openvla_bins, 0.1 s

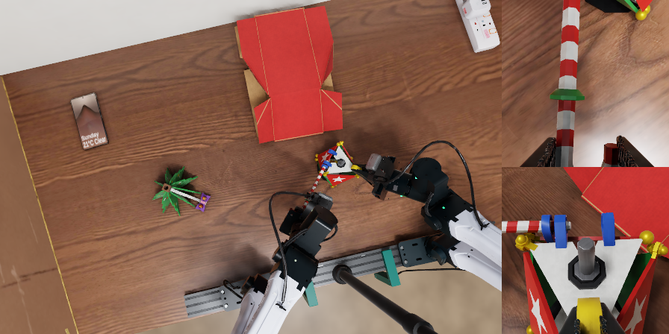R 278 5 936, -79 -31 53, 43 -90 11, 10. L 144 123 931, 21 -31 93, 90 44 -6, 31. Camera 1043, 0 -13 -99

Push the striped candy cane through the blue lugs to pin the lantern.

128 129 128 128 127 126 0 129 126 128 128 128 128 67
